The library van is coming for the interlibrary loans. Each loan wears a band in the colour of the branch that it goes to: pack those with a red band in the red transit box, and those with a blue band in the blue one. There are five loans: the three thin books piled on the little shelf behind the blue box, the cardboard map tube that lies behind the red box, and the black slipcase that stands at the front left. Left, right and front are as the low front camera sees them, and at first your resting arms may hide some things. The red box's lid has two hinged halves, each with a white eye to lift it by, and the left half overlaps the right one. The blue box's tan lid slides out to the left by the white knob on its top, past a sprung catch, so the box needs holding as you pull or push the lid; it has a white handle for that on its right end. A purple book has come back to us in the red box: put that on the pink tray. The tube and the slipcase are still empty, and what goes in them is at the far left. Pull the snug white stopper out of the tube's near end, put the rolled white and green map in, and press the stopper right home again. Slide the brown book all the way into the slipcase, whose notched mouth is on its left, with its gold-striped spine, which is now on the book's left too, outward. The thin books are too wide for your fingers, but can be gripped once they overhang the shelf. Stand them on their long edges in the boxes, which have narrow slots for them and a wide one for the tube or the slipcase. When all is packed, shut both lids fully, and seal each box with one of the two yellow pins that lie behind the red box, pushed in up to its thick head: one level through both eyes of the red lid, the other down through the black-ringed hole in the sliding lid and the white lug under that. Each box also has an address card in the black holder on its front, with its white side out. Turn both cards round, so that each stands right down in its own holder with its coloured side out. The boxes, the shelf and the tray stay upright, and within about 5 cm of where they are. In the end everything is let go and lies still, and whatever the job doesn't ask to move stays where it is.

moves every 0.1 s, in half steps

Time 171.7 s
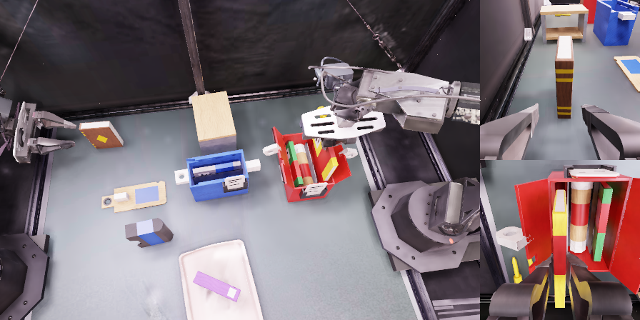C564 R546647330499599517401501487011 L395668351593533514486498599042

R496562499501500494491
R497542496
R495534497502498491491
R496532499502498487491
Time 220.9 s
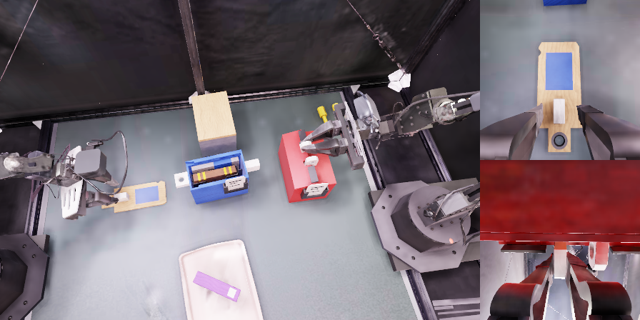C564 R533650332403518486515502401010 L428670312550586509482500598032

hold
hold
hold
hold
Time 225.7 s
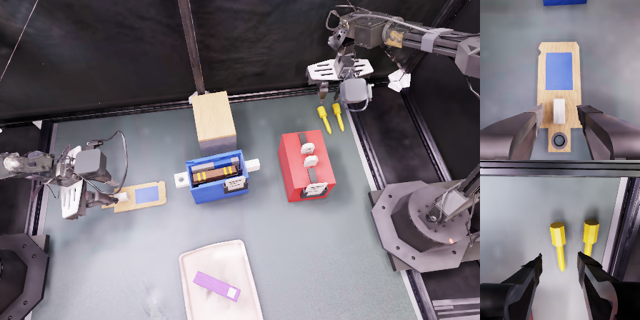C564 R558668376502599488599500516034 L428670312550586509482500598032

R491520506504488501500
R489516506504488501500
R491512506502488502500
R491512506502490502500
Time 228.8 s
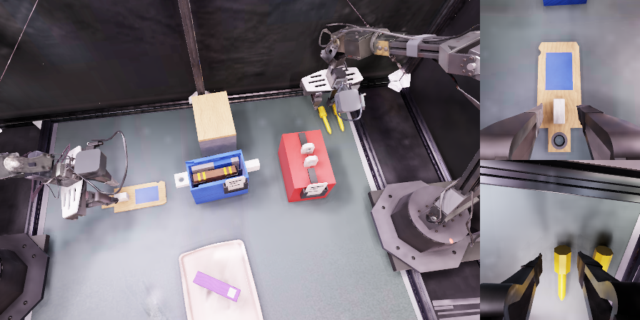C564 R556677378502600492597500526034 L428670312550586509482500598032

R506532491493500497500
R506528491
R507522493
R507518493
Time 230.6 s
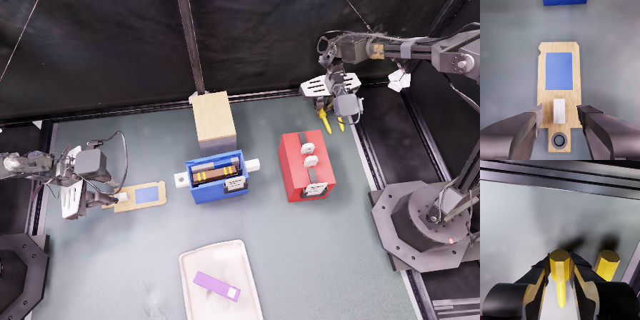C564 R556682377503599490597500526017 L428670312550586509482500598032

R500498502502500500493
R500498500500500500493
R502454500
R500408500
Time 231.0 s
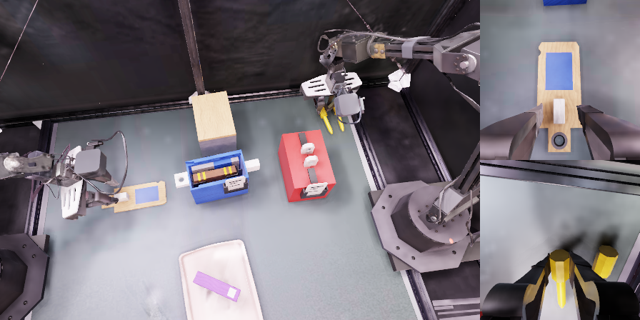C564 R557678376503599488597500526017 L428670312550586509482500598032

R496374501
R491362504
R464382485500506500490
R436400466498510500490
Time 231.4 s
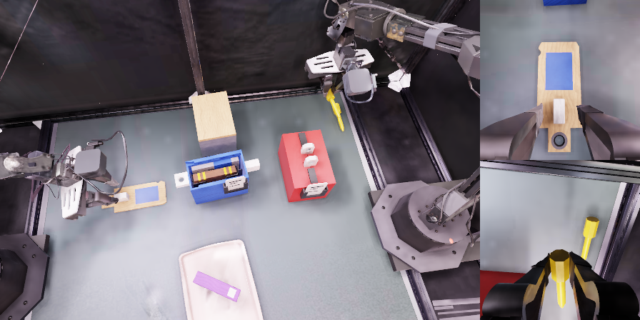C564 R555659375504599487597499523017 L428670312550586509482500598032

R417440453496510501490
R417470451496508501490
R429488459496508501490
R445494470
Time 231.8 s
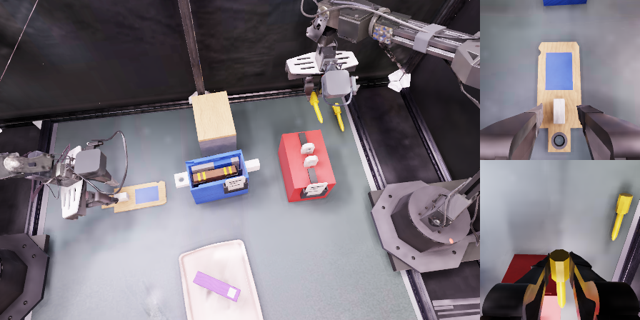C564 R543654367503599485598499517017 L428670312550586509482500598032

R460498471498502500490
R467502470498502500490
R471502469498502500490
R478504470
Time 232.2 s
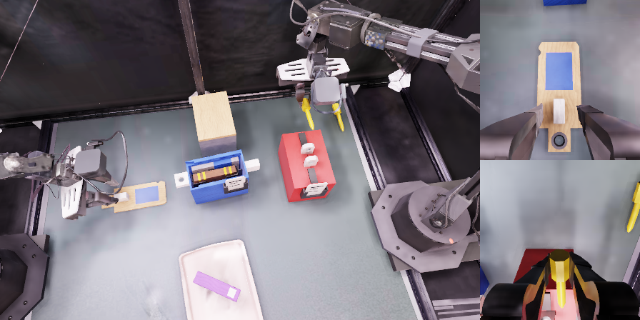C564 R539655362503599484599499516017 L428670312550586509482500598032

R480502473498502500490
R483500477
R484498479
R484500481
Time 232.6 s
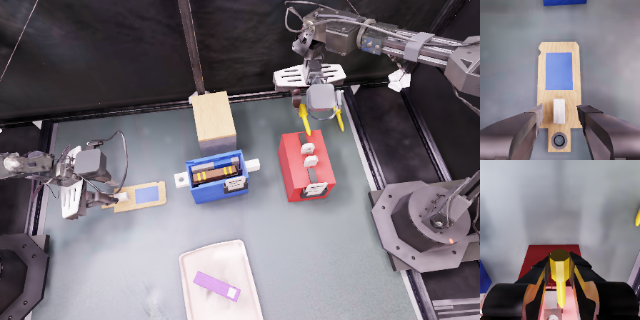C564 R537656359504598483599499514017 L428670312550586509482500598032

R484498481498502502490
R486496482
R489494488
R492494491
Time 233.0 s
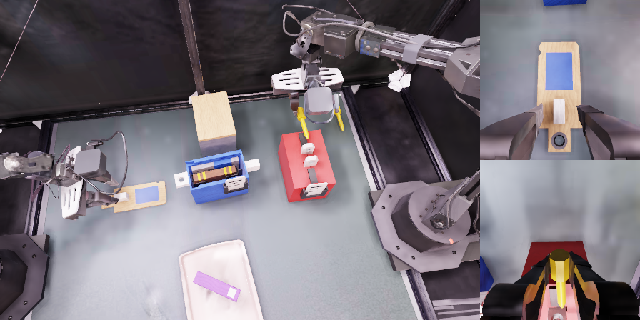C564 R536656358503598482599499514017 L428670312550586509482500598032

R493492493
R493492493
R493494495
R497496496
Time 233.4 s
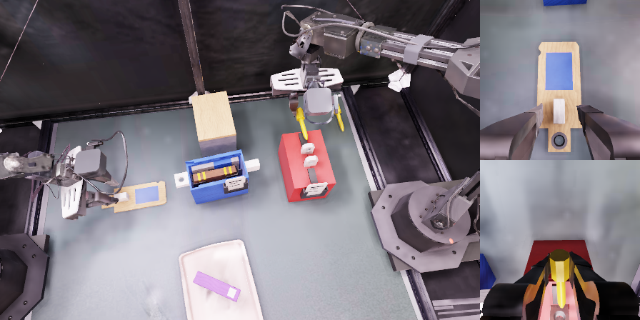C564 R535656357503598482599500514017 L428670312550586509482500598032

R498496500
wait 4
R499498496
R502500489
R502500487500502500490
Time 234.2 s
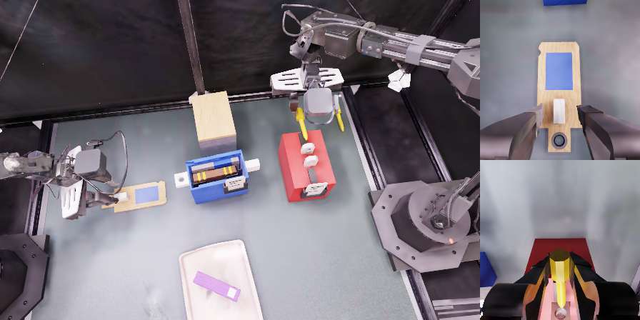C564 R535655356502598482599500513017 L428670312550586509482500598032

R505504483
R506506480500504500490
R507506482
R504504489
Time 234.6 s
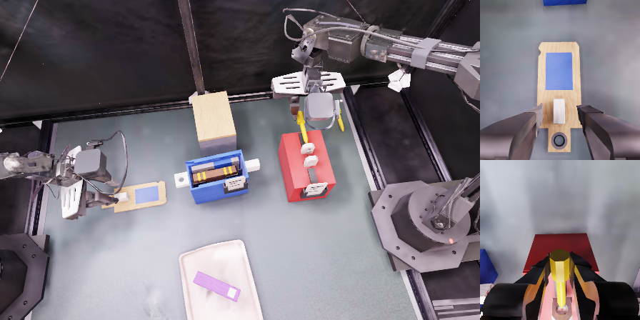C564 R535655354502598483599500511017 L428670312550586509482500598032

R503504493
R503504495
R503506495
R504504497
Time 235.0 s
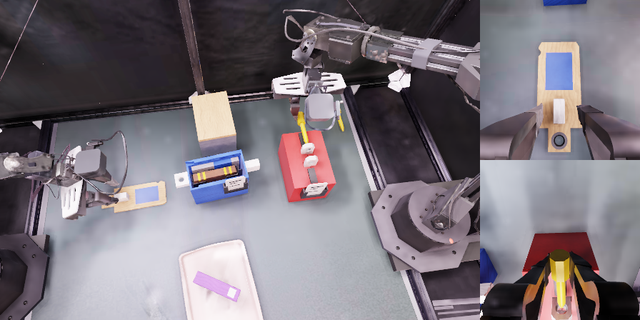C564 R535655353502598483599500511017 L428670312550586509482500598032

R502504498
hold
hold
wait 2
R502500487
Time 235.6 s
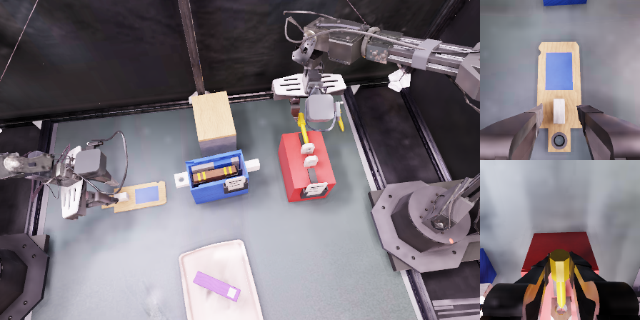C564 R536656353502598482599500511017 L428670312550586509482500598032

R503500475
R504500467
R504500467
R504500467
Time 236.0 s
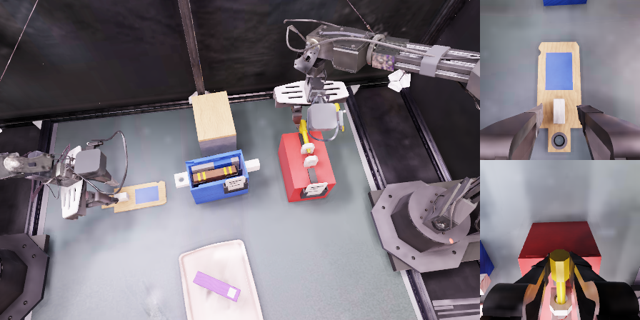C564 R536655347502598482599500511017 L428670312550586509482500598032

R506500466
R504500469
R502502471
R504502477
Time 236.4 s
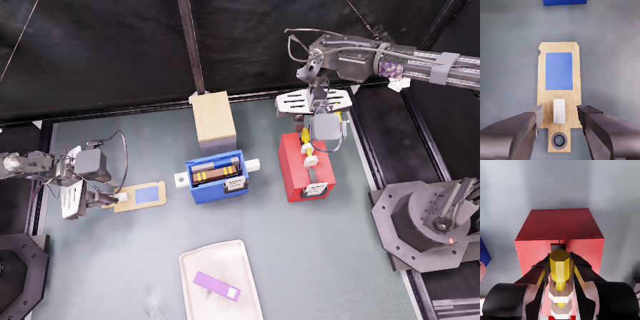C564 R537655342502598483599500511017 L428670312550586509482500598032

R502502487
R502502489
R504502487
R501502484
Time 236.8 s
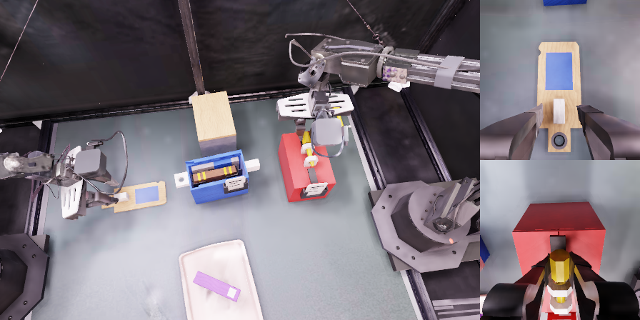C564 R537655340502598483599500511017 L428670312550586509482500598032

R503502483
R502502487
R500502492
R501502494
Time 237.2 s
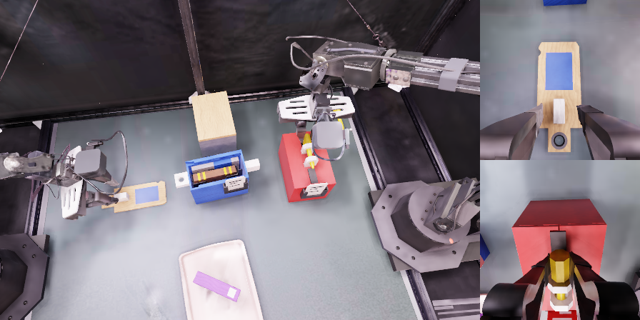C564 R538655338501599483599500511017 L428670312550586509482500598032

R501504494
R501504494
R501504494
R499502494
R499500496
R499500496
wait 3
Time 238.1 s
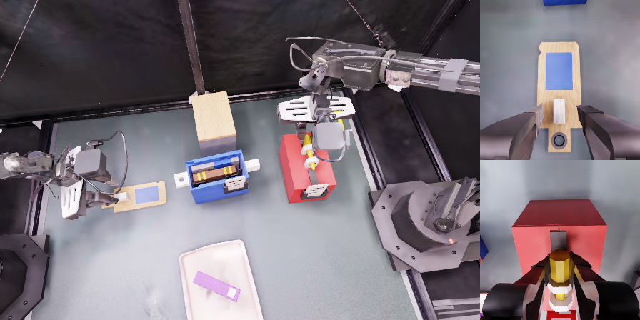C564 R538655338502598483599500511017 L428670312550586509482500598032

R500502500500502500514
R500502500500502500514
R498500500500502500510
R502500508
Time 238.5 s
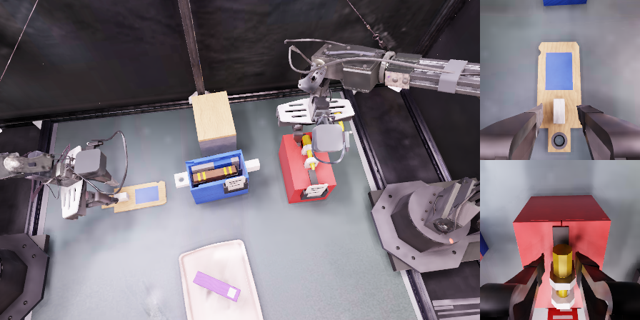C564 R537655336502598482599500512029 L428670312550586509482500598032

R502500510
R502500508
R502500508
R501456504502506500500
R500412502502508500500
R500418490504522499500
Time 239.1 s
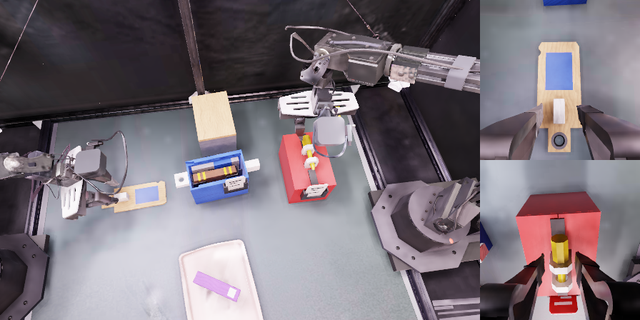C564 R538648337503598482600498506029 L428670312550586509482500598032

R502446481504534499500
R501474473505538497500
R498486470505538497500
R501496465504538497493
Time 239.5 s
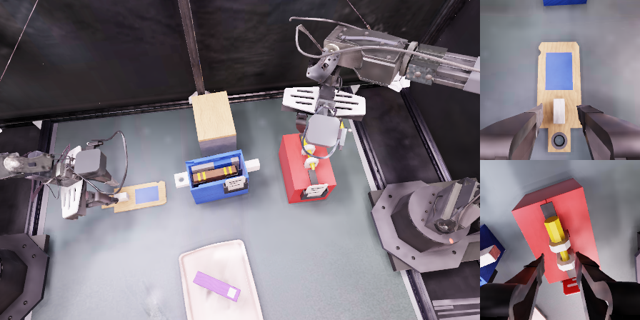C564 R539643333501599484598496479028 L428670312550586509482500598032

R504498467504538497493
R502498467504540497500
R502498467504540497500
R502498467505538497500
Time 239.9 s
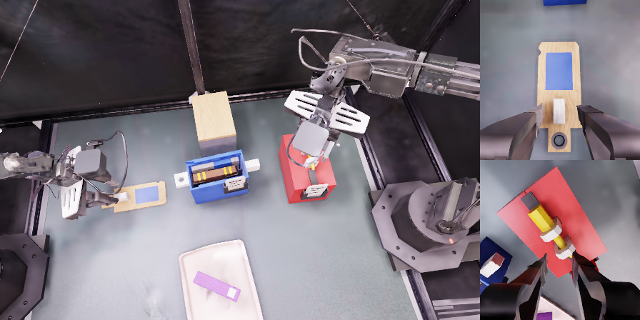C564 R539643328500599486590494456023 L428670312550586509482500598032

R504500467505538497500
R504500467505538497500
R502500469504538497500
R502498469504538497500
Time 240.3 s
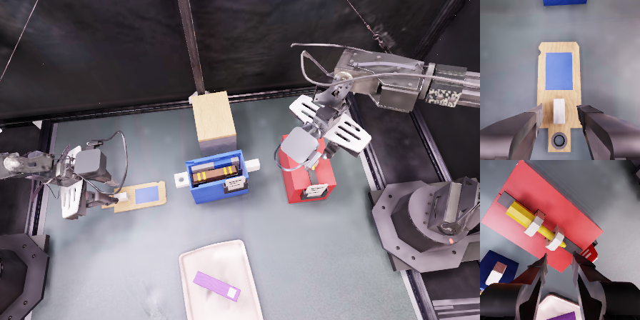C564 R540643323499599489574493434023 L428670312550586509482500598032

R502500469504538497500
R502500467505538497500
R502500467505538497500
R502500469504538497500
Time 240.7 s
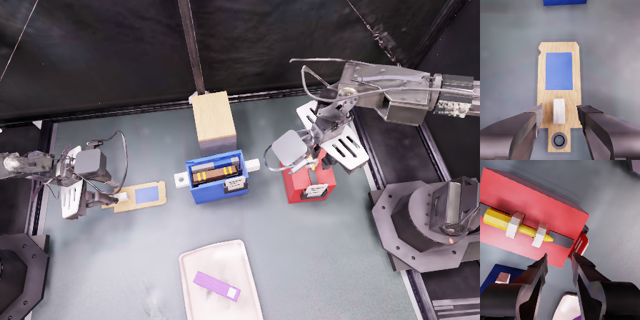C564 R541643317500600492550493414023 L428670312550586509482500598032

R504500471504540497500
R504500471504540497500
R502500469505538497500
R500500478504522497500
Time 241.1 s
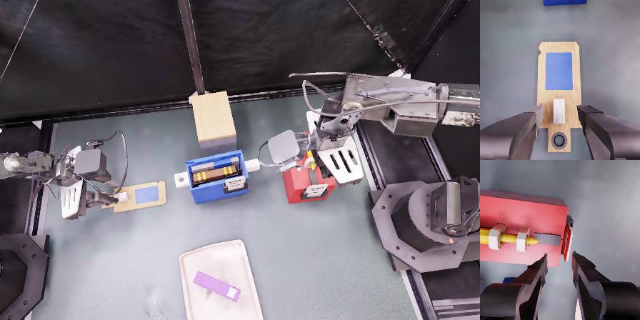C564 R542643312501600494526494404023 L428670312550586509482500598032

R499508486502510500500
R502514489502508500500
R500516490502508500500
R498516490502508500500
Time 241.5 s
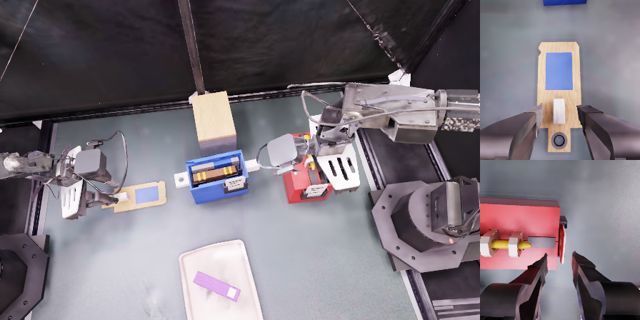C564 R542645311501600495519495402023 L428670312550586509482500598032

R498516492502508500500
R500518492502508500500
R498514492
R499508494
